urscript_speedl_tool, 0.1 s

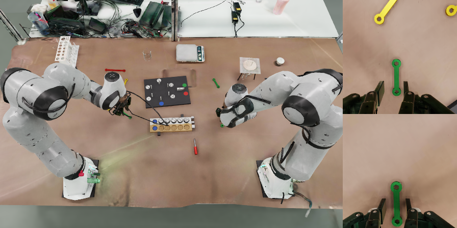R 317 1274 599, 0 100 0, 86 0 -50, 35. L -285 1234 644, 0 100 1, 56 -1 83, 35. Camera 1286, 0 89 45, 100 0 0

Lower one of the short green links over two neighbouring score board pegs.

speedl(in_tool([-0.004, 0.006, 0.002, 0.00, 0.00, 0.00]), a=5) # right
rq_move(254) # right
speedl(in_tool([0.000, 0.000, 0.000, 0.00, 0.00, 0.00]), a=5) # left
rq_move(152) # left
